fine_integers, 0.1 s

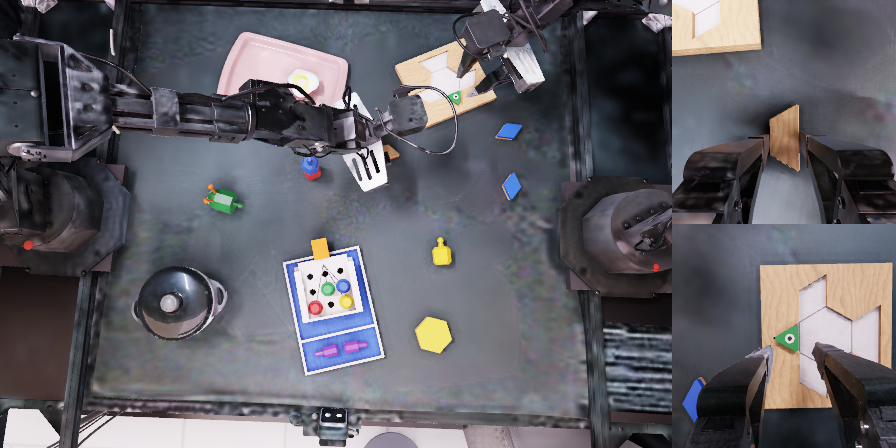R 250 -208 57, -22 45 -87, 90 44 0, 30. L 134 -64 20, 17 -47 -87, -94 -34 0, 25. Camera -104 4 708, 15 1 -99, 4 -100 0
25004,-20791,5740,-14175,-22661,-3781,2977,13384,-6388,2026,22766,-15900,6023,2494

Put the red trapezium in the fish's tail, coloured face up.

25015,-20805,5727,-14186,-22651,-3777,2961,13272,-6221,4224,22791,-15923,5993,1620
